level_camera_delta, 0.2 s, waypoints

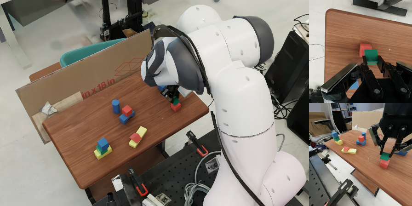R 79 1073 807, 0 100 0, -70 0 -71, 29. Camera 1146, 0 81 59, 100 0 0

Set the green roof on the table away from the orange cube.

R500502501500501500471
